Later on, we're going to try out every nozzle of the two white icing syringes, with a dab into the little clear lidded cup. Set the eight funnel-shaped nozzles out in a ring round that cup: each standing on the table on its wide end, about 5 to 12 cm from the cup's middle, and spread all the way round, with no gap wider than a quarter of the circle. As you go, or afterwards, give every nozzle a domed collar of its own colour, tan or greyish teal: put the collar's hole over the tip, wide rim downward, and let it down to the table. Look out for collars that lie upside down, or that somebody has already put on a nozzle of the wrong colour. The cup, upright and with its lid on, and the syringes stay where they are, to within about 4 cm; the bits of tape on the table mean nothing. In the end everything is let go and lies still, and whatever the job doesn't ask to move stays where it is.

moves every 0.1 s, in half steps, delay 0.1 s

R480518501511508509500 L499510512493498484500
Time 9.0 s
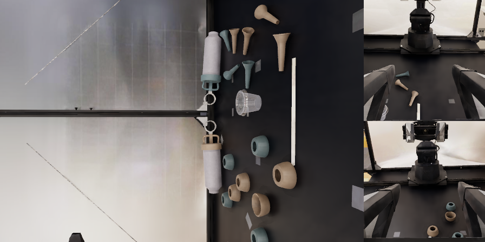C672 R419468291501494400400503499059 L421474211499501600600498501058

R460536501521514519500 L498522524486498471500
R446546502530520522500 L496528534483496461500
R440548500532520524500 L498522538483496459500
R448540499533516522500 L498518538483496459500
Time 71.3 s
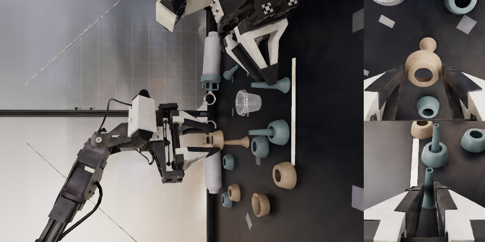C672 R415542260501536407400501499009 L380533238499600502552502414036

R504498496 L501518490
R502498496 L500512494
L498506496
R502500498500498502524 L500518496
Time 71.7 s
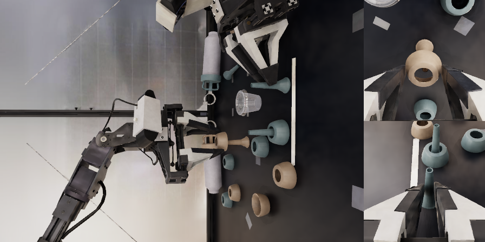C672 R415542260501536407400501499009 L381535237500600501552501414036

R502500498500498502524 L500534496
R502498496498498502518 L498528496
R502498496 L498528496
L498528496
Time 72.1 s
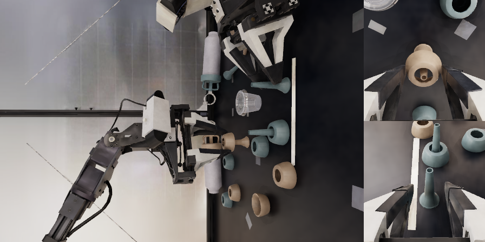C672 R415542260501536407400501499031 L381539237500600500551500414036

L500530498
L500522498
L498518496
L498518496
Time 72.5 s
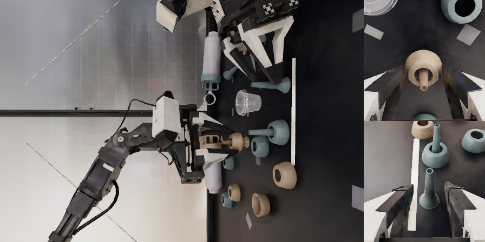C672 R415542260501536407400500499031 L381543237500600500551500414036

L498520496
L500520496
L500522496
L500514498
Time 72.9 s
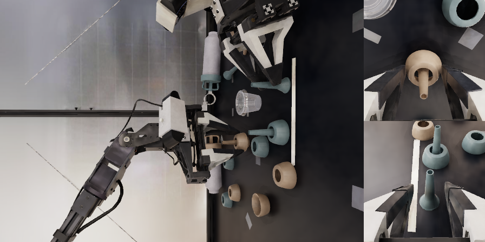C672 R415542260501536407400500499031 L381546237500600500551500414036

L498510496
L498504496
L498504498
L498504496
L498504496
L498504496
L500504498
L500504498
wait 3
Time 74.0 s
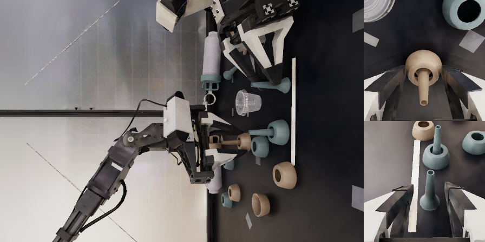C672 R415542260501536407400500498031 L381547237500600500551500414036

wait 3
R498472496 L500500498500500500519
R497446490502502498500 L500500498500500500519
R494424504508508493500 L496480502500500500514
R488424525515516487500 L495458510
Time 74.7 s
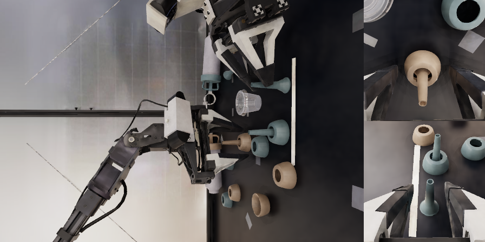C672 R414535259501538407400500499031 L381547236501600499551499414053

R487454545523520480500 L513436513502508502500
R488486557527522476500 L533422514504516502500
R491504545521516483500 L533430514506516504500
R491506543519516483500 L551444511506522504500
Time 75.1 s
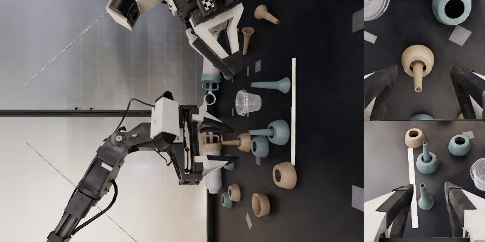C672 R412530266495549413401510511031 L384539236501600498547497412054

R491508547521518481500 L565452506506526502500
R493506543519516483500 L562460502504526502500
R491508543523518480500 L560492502502524502500
R489508545529522478500 L556524500502522502500
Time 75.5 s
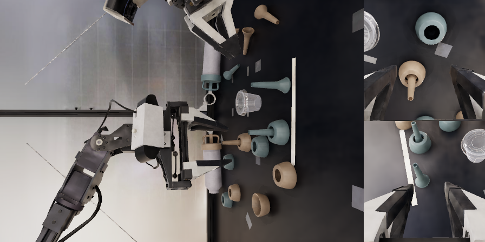C672 R411530272494558419403517520031 L393535237501600499536499407054

R485510547530524474500 L538520502502516502500
R485506541530526472500 L520508503502508502500
R482502535528526472500 L506500502
R484500531528526474500 L502496502
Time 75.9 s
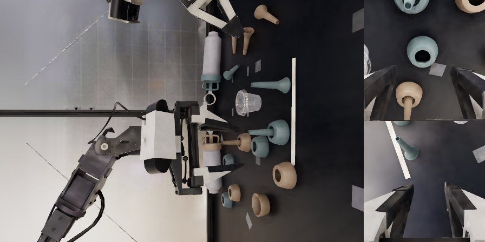C672 R410533281494575434411526538031 L398539237500600500529500404054

R486500531528526474500 L504496502
R486498531529524476500 L504496502
R486498529528524474500 L504496502
R488498527528526474500 L504496502
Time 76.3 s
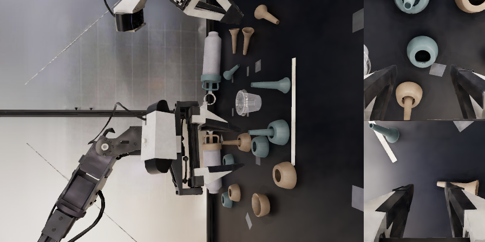C672 R408534287498586449422530554031 L398539237500600500529500404054

R488498527528526472500 L504496502
R490498527528526472500 L502496502
R490502527530526472500 L502496502
R492502527530524472500 L500496502
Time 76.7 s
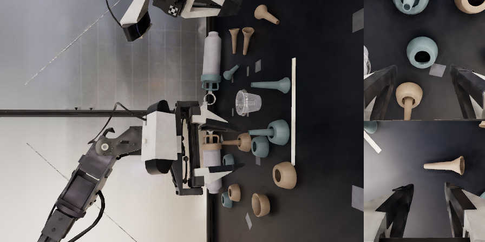C672 R406534292506593464436531570031 L398539237500600500528500404054

R492502525530524472500 L500496502
R491502523530524472500 L500496502
R491500523532524472500 L500496502
R491500523532524470500 L500496502
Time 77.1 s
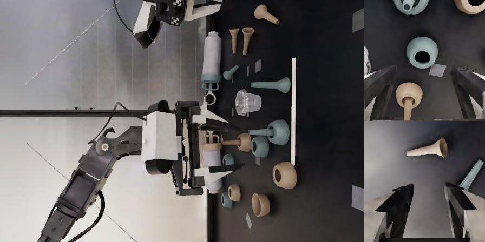C672 R405534297516596478448527581031 L398539237500600500528500404054

R491500521530522470500 L500496502
R491498521530522470500 L500496502
R493498520530522470500 L500496502
R495498520530522470500 L500496502
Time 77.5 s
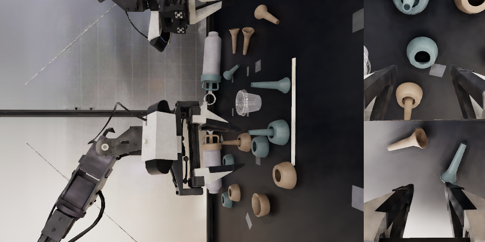C672 R404535301531595493462519591031 L398539237500600500528500404054

R495500518530520468500 L500496502
R495500518532520468500 L500496502
R495506514524516474500 L500496502
R495510508517512483500
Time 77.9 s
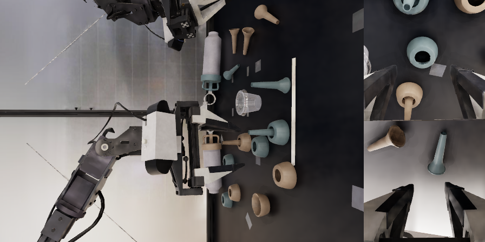C672 R403536305548588507475506597031 L398538237500600500528500404054

R496512506511508487500
R498510504509508489500
R498510504509508489500
R498510504509508489500
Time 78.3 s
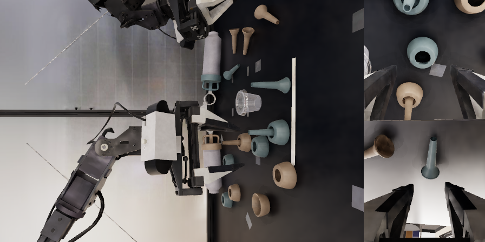C672 R403539306553584510478502598031 L398538237500600500528500404054

R498506504507506491500
R498500500504504496500
hold
R500496500
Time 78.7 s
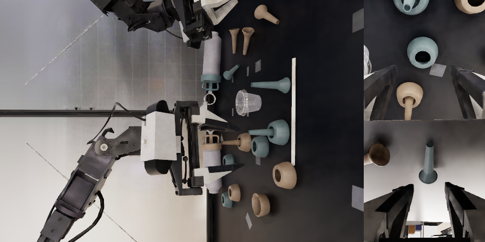C672 R403540306555583511480500598031 L398538237500600500528500404054

R500496500
hold
R500496500
R500496500
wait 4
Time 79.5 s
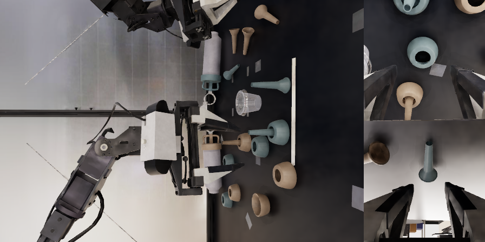C672 R403540306556582511481500598031 L398538237500600500528500404054

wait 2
R500512500 L500514500
R500522502500502500500 L500524502
R500526502 L500534500
R502520506 L502532494
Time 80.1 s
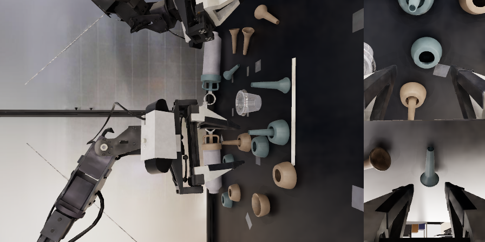C672 R403541306556582510482500598031 L398539238499600502528502404054

R505518508 L501536490
R507518508 L503536488
R507518508 L503538488
R507518508 L501538488
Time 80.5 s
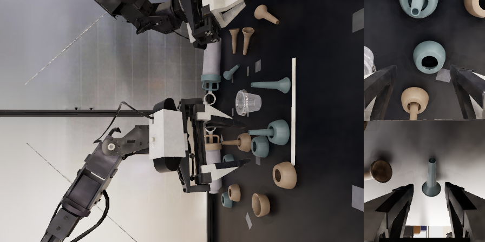C672 R402544305556582510483500599031 L398541238499600503528503404054

R507518510 L501538488494500498500
R507518510 L501536488494500498500
R507512510 L503530488494500498500
R507508510 L503526486494500498500
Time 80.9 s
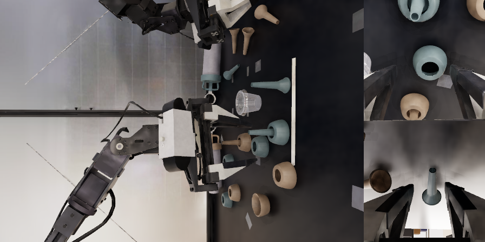C672 R402546305556582510483500599031 L398544239499600503528503404054

R507506510 L503520486
R507504508 L503520488
R507504508 L503520488
R507502508 L501520488
R505502508 L501520488
R505502508 L503520488
R507502508 L503520488
R505502508 L503520488
R505502508 L501520488
R505502508 L503520488
